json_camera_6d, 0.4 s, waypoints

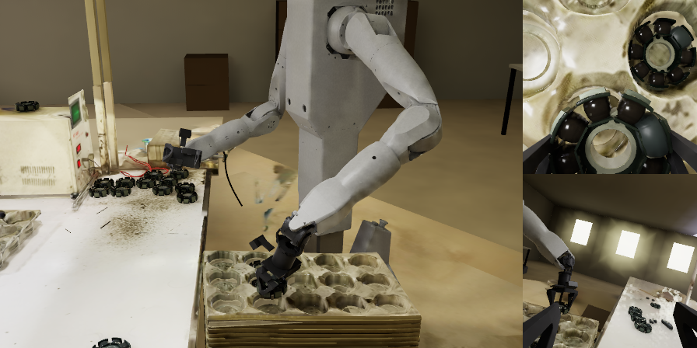R -265 -70 1875, 31 -9 -95, -94 -18 -29, 89. L 29 307 1494, -29 77 56, 63 -29 72, 81. Base. Head 0 63. Camera 858, 0 -94 -34
{"right": {"position": [-0.265, -0.070, 1.875], "rotation": [0.141, -0.981, 0.136, -0.940, -0.176, -0.293], "gripper": 0.089}, "left": {"position": [0.029, 0.307, 1.494], "rotation": [-0.717, -0.568, 0.403, 0.631, -0.286, 0.721], "gripper": 0.081}, "base": [0.000, 0.000, 0.000], "head": [0.000, 1.098]}

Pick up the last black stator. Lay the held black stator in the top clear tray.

{"right": {"position": [-0.266, -0.070, 1.875], "rotation": [0.140, -0.981, 0.138, -0.940, -0.175, -0.294], "gripper": 0.090}, "left": {"position": [0.027, 0.307, 1.490], "rotation": [-0.715, -0.569, 0.407, 0.632, -0.277, 0.723], "gripper": 0.066}, "base": [0.000, 0.000, 0.000], "head": [0.000, 1.098]}
